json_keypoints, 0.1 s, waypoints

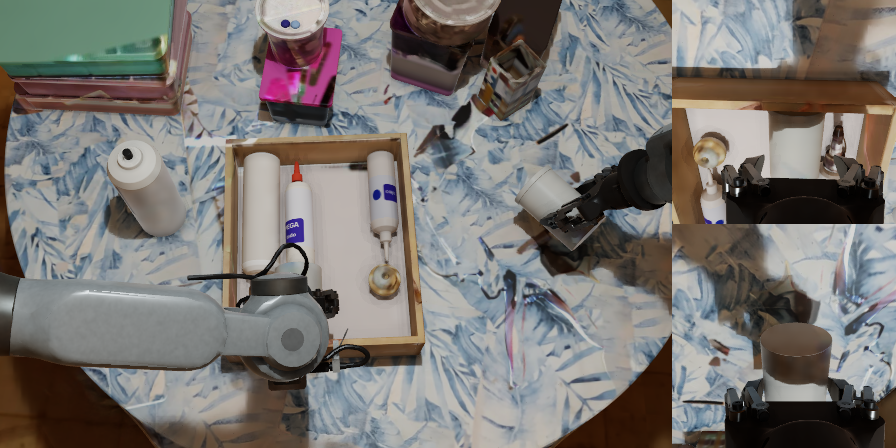R 514 -353 94, 24 28 -93, -63 78 7, 71. L 390 46 95, 35 -2 -94, -1 100 -3, 80. Camera 111 2 1066, 38 -2 -93, -5 -100 0
{"right": {"points": [485.5, -387.0, 205.4, 542.7, -388.7, 90.5, 485.4, -318.0, 97.2]}, "left": {"points": [348.6, 48.8, 207.2, 389.7, 96.0, 93.3, 391.1, -3.9, 96.2]}}

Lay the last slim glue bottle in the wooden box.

{"right": {"points": [474.3, -337.5, 228.5, 512.4, -314.7, 114.1, 475.4, -280.3, 120.0]}, "left": {"points": [361.7, 72.6, 233.9, 386.6, 115.9, 111.8, 403.5, 8.8, 126.2]}}
